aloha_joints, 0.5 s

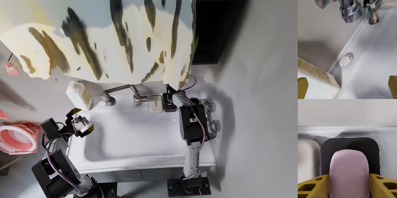R joints 5 122 84 -23 2 3, 506 -195 43, 49 -1 -87, 1 -100 1, 44. L joints 34 84 38 1 62 76, 341 284 150, 77 -55 -34, -63 -56 -53, 94. Camera -92 -38 985, 54 -2 -84, -5 -100 -1
[0.593, 1.468, 0.663, 0.010, 1.076, 1.332, 0.99, 0.084, 2.132, 1.469, -0.397, 0.043, 0.060, 0.46]

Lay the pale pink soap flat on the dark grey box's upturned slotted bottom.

[0.593, 1.468, 0.663, 0.010, 1.076, 1.332, 1.00, 0.078, 2.136, 1.456, -0.397, 0.039, 0.055, 0.41]
